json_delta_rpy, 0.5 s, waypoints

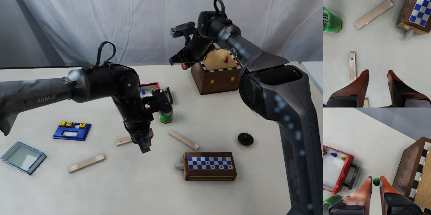R 549 -127 135, 41 21 -89, 46 -89 0, 8. L 269 14 99, 5 -15 -99, -96 -27 0, 31. Camera -75 -37 592, 68 0 -73, -3 -100 -3

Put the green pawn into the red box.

{"right": {"position": {"x": -34.1, "y": 131.8, "z": -56.7}, "rotation": {"roll": 0.6, "pitch": -1.1, "yaw": 18.3}, "grip": 0.00}, "left": {"position": {"x": -45.6, "y": 15.9, "z": -8.9}, "rotation": {"roll": -1.1, "pitch": 0.2, "yaw": -17.5}, "grip": 0.32}}
